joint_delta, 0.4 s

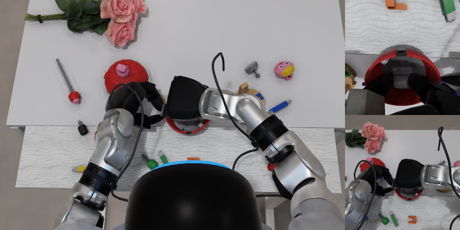R joints -51 -16 39 26 -79 -37 9, 302 12 45, 15 -7 -99, 3 100 -7, 20, tips -9 63 126, -12 90 123, -48 36 55. L joints -25 19 -22 5 30 32 -11, 308 75 40, -8 -71 -70, 100 -4 -7, 10, tips 16 76 121, 16 92 126, 51 47 52. Camera -1 2 845, 35 5 -93, -1 -100 -6

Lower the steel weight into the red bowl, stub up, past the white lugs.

R498501499498505498515511i500501500 L500500500500500500500505t500500500i500500500
